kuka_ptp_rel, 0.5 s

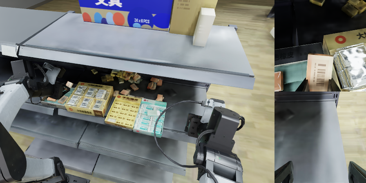R joints -8 42 41 -30 -5 -3, 277 -255 95, 86 -3 -52, -4 -100 0, 70. L joints 33 72 57 -35 31 29, 325 338 67, 75 -13 -65, -15 -99 2, 23. Camera -76 -99 557, 68 16 -72, 23 -97 0

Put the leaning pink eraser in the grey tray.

R: GRIP(70.1)
L: PTP_REL {A1 -2.93, A2 8.05, A3 6.91, A4 -5.16, A5 -7.45, A6 -0.12}
L: GRIP(11.6)
